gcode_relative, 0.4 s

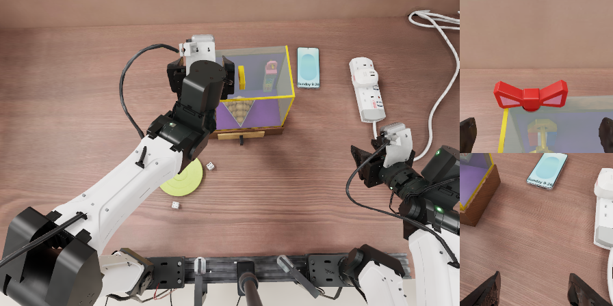R 273 -277 149, 77 24 -58, 29 -96 -1, 44. L 443 90 248, 93 3 -37, 2 -100 -2, 86. Camera 63 33 785, 30 0 -95, -1 -100 -1

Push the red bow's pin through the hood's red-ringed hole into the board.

T1 G91 G1 X0.0 Y0.0 Z0.0 A0.0 B0.0 C0.0 S45.0
T2 G91 G1 X-7.9 Y-2.0 Z-4.3 A0.2 B0.6 C-0.3 S87.7
